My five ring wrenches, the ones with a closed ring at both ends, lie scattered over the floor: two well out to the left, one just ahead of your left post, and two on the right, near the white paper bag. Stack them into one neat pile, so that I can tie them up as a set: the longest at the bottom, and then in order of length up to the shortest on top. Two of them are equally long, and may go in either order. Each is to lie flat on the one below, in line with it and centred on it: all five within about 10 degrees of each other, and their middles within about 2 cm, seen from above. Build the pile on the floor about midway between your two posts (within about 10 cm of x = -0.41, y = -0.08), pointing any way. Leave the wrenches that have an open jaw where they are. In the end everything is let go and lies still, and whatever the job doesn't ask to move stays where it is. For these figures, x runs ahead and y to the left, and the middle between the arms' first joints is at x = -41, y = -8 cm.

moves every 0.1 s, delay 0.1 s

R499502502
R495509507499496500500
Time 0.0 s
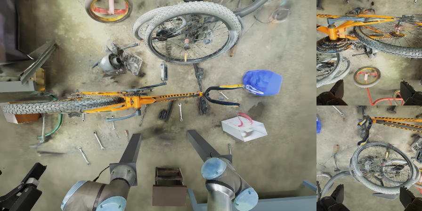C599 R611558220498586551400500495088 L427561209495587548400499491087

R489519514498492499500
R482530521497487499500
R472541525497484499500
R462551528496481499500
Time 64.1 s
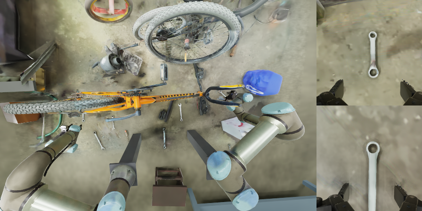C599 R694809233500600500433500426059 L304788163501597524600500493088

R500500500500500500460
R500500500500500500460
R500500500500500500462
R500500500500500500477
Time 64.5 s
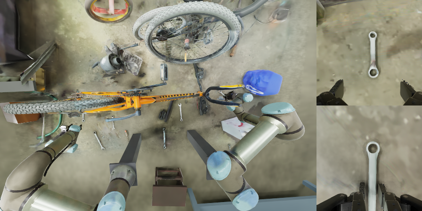C599 R694809233500600500433500426012 L304788163501597524600500493088

R500500500500500500489
R500500500500500500489
R500500500500500500489
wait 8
R500496500
R500491500
R500481500
R501475501
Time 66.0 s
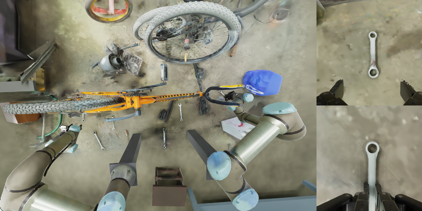C599 R694806233500600500433500426012 L304788163501597524600500493088

R485468489500507500490
R469466477500513500490
R457465467500518500490
R459465468500518500490
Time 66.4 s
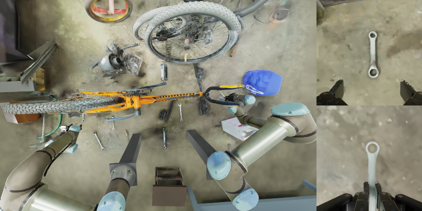C599 R685794226500600500424500435012 L304788163501597524600500493088

R460465467500519500490
R460464465500519500490
R461464464500519500490
R461464464500519500490
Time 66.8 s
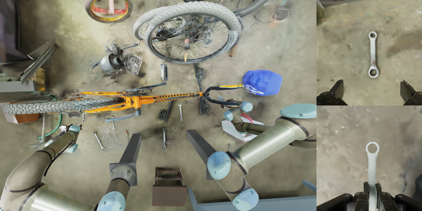C599 R669781213500600500411500455012 L304788163501597524600500493088

R462465464500519500490
R462465463500519500490
R463465462500519500490
R464465462500519500490
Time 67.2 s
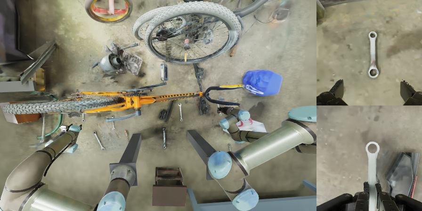C599 R655768200500600500403500478012 L304788163501597524600500493088

R465465461500519500490
R465465461500520500490
R478478474499513500490
R489491488499506500490
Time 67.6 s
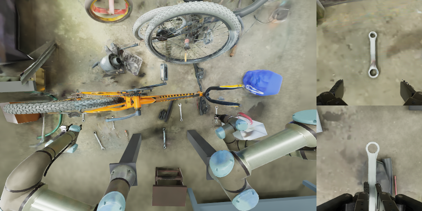C599 R643756187500600500400500501012 L304788163501597524600500493088

hold
hold
hold
hold
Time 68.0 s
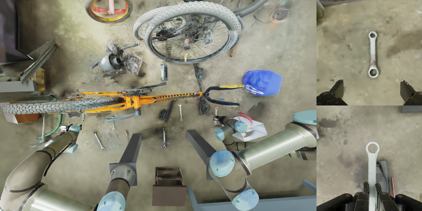C599 R643756187500600500400500501012 L304788163501597524600500493088

R496500502
R487500506
R473500512
R458500516
R445500518500499500490
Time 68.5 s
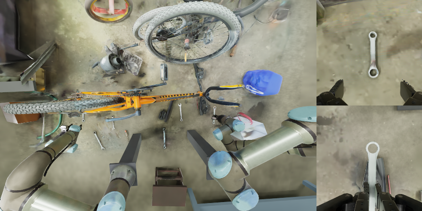C599 R635756191500600500400500501012 L304788163501597524600500493088

R435500516
R427500511
R422500504
R420500497500499500490
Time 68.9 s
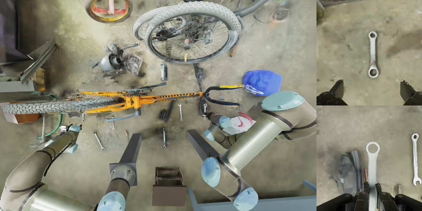C599 R610756196500600500400500500012 L304788163501597524600500493088

R422500489
R427500482
R434500477
R444500475500499500490
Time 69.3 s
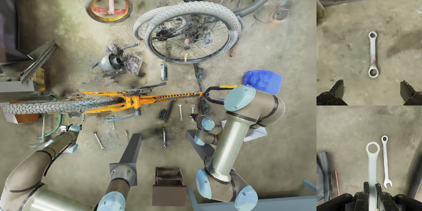C599 R583756191500600500400500499012 L304788163501597524600500493088

R455500476
R467500479
R480500486
R492500493
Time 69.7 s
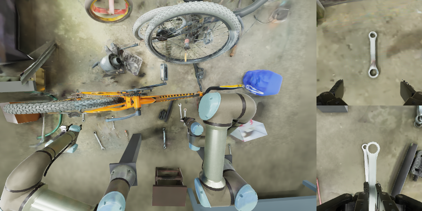C599 R569756183500600500400500498012 L304788163501597524600500493088

R498500498
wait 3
R498500499
R492501497
R482503494
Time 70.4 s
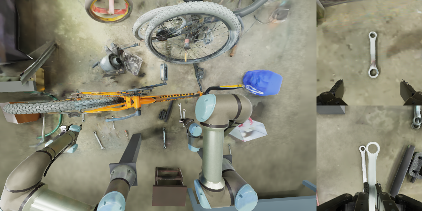C599 R568756182500600500400500498012 L304788163501597524600500493088

R471505491
R462506487
R455506481
R450506475500499500490
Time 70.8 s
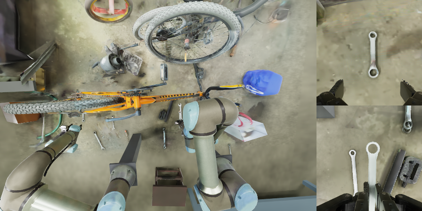C599 R555758177500600500400500498012 L304788163501597524600500493088

R447507468
R446507461
R447506455
R450505450
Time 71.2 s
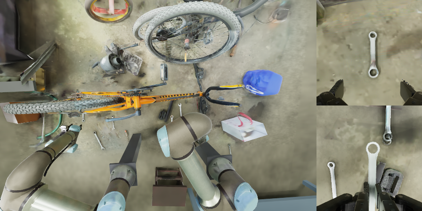C599 R536761163501600499400501498012 L304788163501597524600500493088

R454505446501499501490
R460504444
R466503445
R472502449
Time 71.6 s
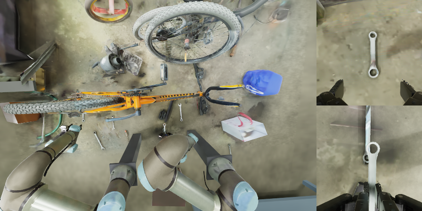C599 R521762143500600500400500497012 L304788163501597524600500493088

R478502457
R485501466
R491501480
R495500491
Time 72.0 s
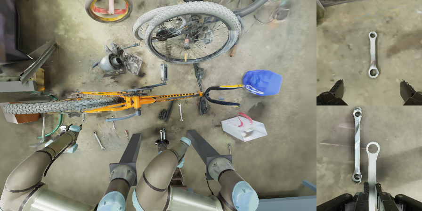C599 R516763129500600500400500497012 L304788163501597524600500493088

R497500499
R498499500
R498499501
R498499501
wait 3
R500509497
R502533487
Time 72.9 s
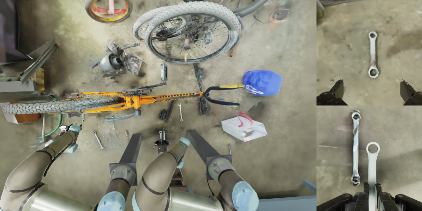C599 R515763129500600500400500497012 L304788163501597524600500493088

R509564473
R519586462
R530591458
R534580462
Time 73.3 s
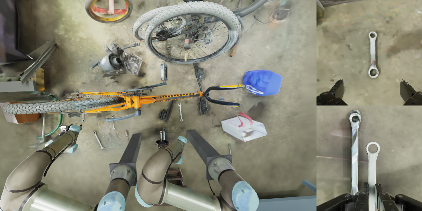C599 R520790118499600500400499497012 L304788163501597524600500493088

R529555474
R516525488
R505506497
R501500499
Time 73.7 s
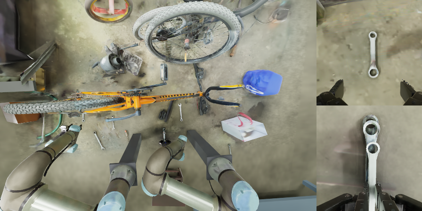C599 R527804111500600500400500497012 L304788163501597524600500493088

hold
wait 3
R501500500500500500540
R501500500500500500540
R501500500500500500540
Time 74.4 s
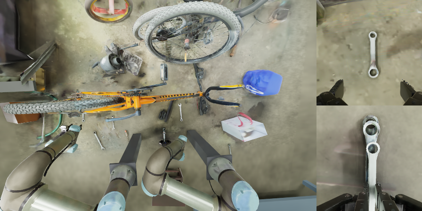C599 R527803111499600500400499497022 L304788163501597524600500493088

R501500500500500500540
R501485500500500500540
R500471500500500500540
R506462484500496500530
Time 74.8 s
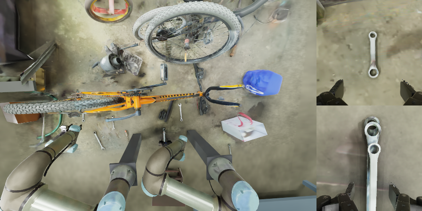C599 R528799111500600500400500497070 L304788163501597524600500493088

R511464467500492500518
R519466455500490500506
R520466456500490500500
R522466457500490500500
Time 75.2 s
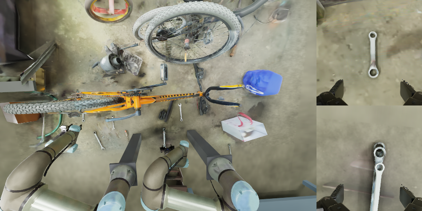C599 R534786098500600500401500486088 L304788163501597524600500493088

R523465457500489500500
R525466458500490501500
R526466459500490501500
R528466461500490501500
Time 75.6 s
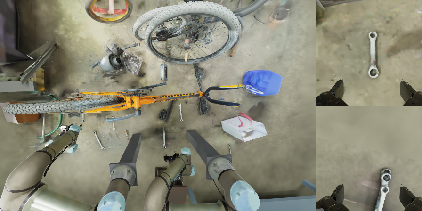C599 R543774082500600500404500473088 L304788163501597524600500493088

R528466461500489500500
R531466462500489500500
R532466463500490500500
R534466465500490500500
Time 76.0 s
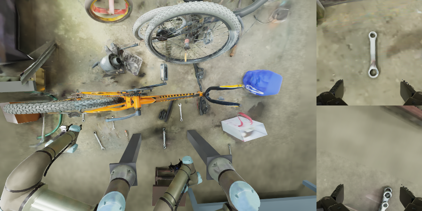C599 R554762068500600500408500460088 L304788163501597524600500493088

R534466466500490500500
R536466467500490500500
R537466468500490500500
R539466469500490500500
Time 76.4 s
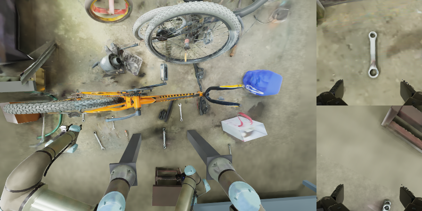C599 R568750056500600501414501449088 L304788163501597524600500493088

R539466470499490500500
R541466472499491501500
R542466474500491500500
R543466476500491500500
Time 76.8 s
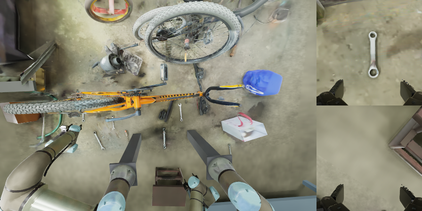C599 R583737046500600500421500439088 L304788163501597524600500493088

R543466477500491500500
R528478485499494501500
R511490493
hold
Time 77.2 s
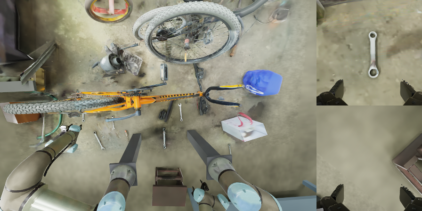C599 R594729040500600500426499433088 L304788163501597524600500493088

hold
R502502498501499500500
R509506493500493500500
R519513485500484500500
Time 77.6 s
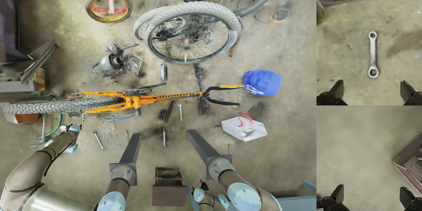C599 R595729039500600500428500431088 L304788163501597524600500493088

R531520479500474500500
R544526474500466500500
R556531472500460500500
R569535472500454500500
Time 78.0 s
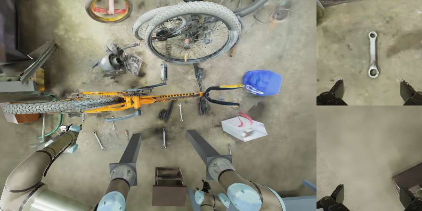C599 R609738031499600500460500409088 L304788163501597524600500493088

R582539476500450500500
R593541483500446500500
R602543492500443500500
R609543502500441500500
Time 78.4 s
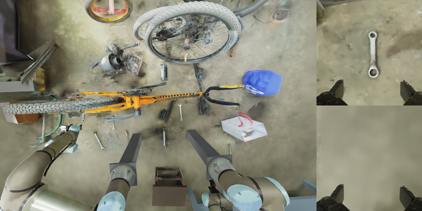C599 R641753023500600500525500403088 L304788163501597524600500493088

R614543514500441500500
R614542527500442500500
R610541539500444500500
R603538549500447500500
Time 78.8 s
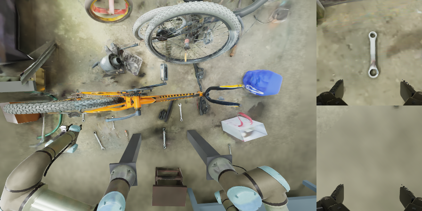C599 R683768031500600500584500446088 L304788163501597524600500493088

R593535555500451500500
R582531558500455500500
R568527557500461501500
R554521550500468501500
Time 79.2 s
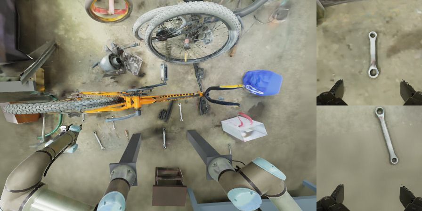C599 R714780052500600500600500502088 L304788163501597524600500493088

R538515539500477500500
R523509525500486500500
R510504511500494500500
R503501503
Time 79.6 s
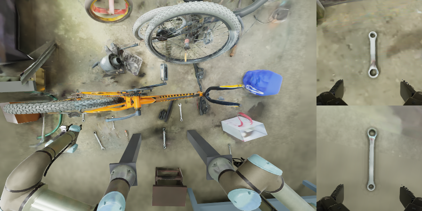C599 R724784062500600500597500524088 L304788163501597524600500493088

hold
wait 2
R500517505
R498552517500501500500
R494582530500502500500
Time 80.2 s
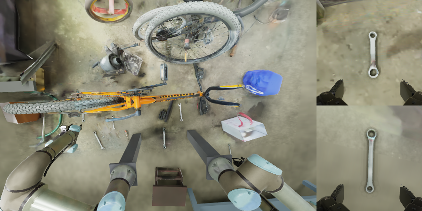C599 R724790064500600500597500523088 L304788163501597524600500493088

R491576531
R493541518
R498511505
hold
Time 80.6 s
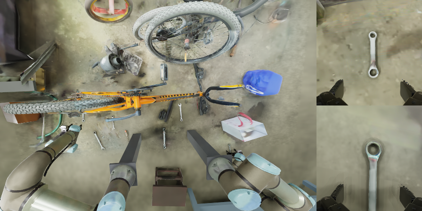C599 R722810072500600500598500522088 L304788163501597524600500493088

hold
hold
R501499499500500500460
R501499499500500500460
R501499499500500500460
